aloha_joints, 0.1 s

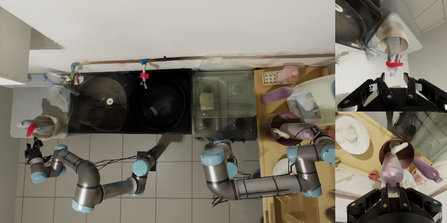R joints 12 -108 99 -108 -80 -18, 272 -727 467, 28 -41 -87, 84 55 1, 29. L joints 168 -62 93 -181 -124 15, 175 1071 333, 69 60 -41, -67 74 -4, 63. Camera 299 3 1531, 8 9 -99, 1 -100 -9
[2.933, -1.078, 1.615, -3.160, -2.159, 0.265, 0.72, 0.205, -1.894, 1.722, -1.889, -1.391, -0.323, 0.33]

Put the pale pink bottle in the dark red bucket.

[2.933, -1.078, 1.615, -3.160, -2.159, 0.265, 0.73, 0.205, -1.904, 1.789, -1.945, -1.389, -0.323, 0.00]
